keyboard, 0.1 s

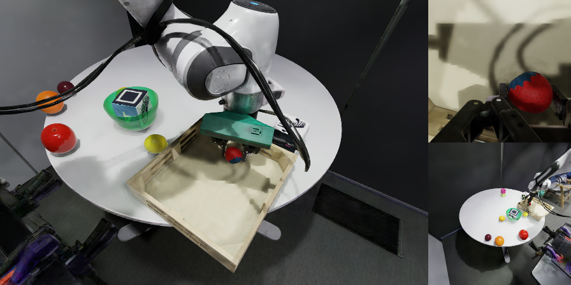R 64 437 375, 0 100 -1, -95 0 30, 52. Camera 462, 2 72 69, 100 -2 0

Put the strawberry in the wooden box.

> a6 r13 s2 q1 z10
